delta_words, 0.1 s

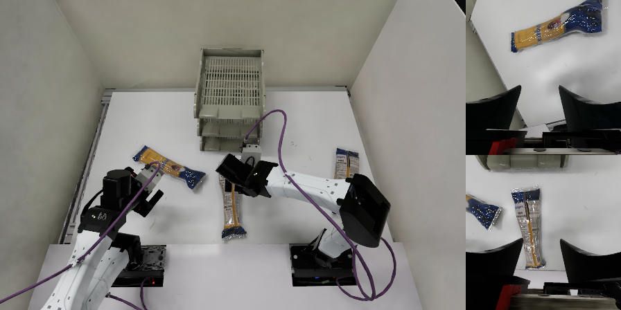R 41 836 384, -2 80 60, 100 5 -3, 85. L -308 830 353, 10 69 72, 77 40 -49, 85. Camera 944, 0 86 51, 100 0 0

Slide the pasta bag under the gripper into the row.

R right 88 down 5 away 6 tipnear 1 cw 1 tipright 4 open 1 L right 3 up 24 away 6 tipnear 9 ccw 22 tipright 11
